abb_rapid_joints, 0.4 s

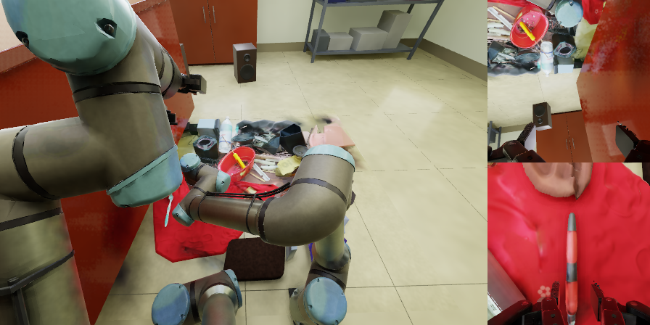R joints -30 -109 -103 -59 90 -24, 403 195 74, -1 0 -100, -100 9 1, 37. L joints -75 -55 -83 -77 84 15, 348 152 689, 82 11 -56, -3 99 15, 88. Camera -80 -2 889, 68 0 -73, -2 -100 -2
T_ROB_R: MoveAbsJ [-30.0,-108.8,-103.0,-58.5,89.9,-24.3], vmax, fine, tool0;
T_ROB_R: g_MoveTo 37.3;
T_ROB_L: MoveAbsJ [-75.3,-54.7,-82.9,-76.9,83.9,14.7], vmax, fine, tool0;
T_ROB_L: g_MoveTo 87.6;

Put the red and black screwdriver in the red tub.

T_ROB_R: MoveAbsJ [-30.0,-110.3,-104.6,-55.4,89.9,-24.7], vmax, fine, tool0;
T_ROB_R: g_MoveTo 37.1;
